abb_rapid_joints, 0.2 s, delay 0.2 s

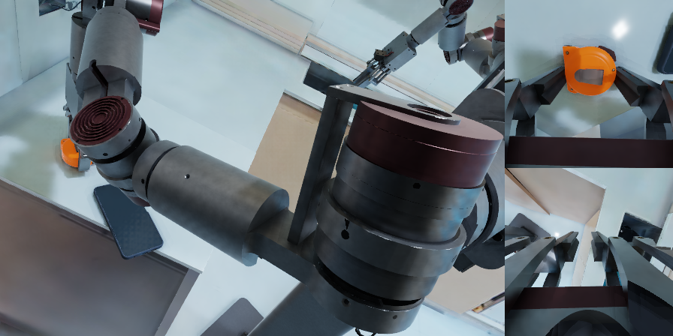R joints 143 -18 -99 -122 91 122 15, 317 -471 142, 30 0 -95, 63 -75 20, 20. L joints 21 73 -39 -47 -54 93 70, 535 363 13, 5 0 -100, -96 28 -5, 67. Camera 42 669 621, 28 -69 -66, -70 -62 35
T_ROB_R: MoveAbsJ [143.1,-18.2,-98.6,-122.4,91.4,121.8,15.3], vmax, fine, tool0;
T_ROB_R: g_MoveTo 20.4;
T_ROB_L: MoveAbsJ [21.4,73.1,-39.5,-47.0,-54.5,92.7,69.6], vmax, fine, tool0;
T_ROB_L: g_MoveTo 66.7;

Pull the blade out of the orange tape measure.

T_ROB_R: g_MoveTo 18.9;
T_ROB_L: MoveAbsJ [19.7,70.9,-41.0,-53.6,-54.8,97.7,66.8], vmax, fine, tool0;
T_ROB_L: g_MoveTo 25.9;
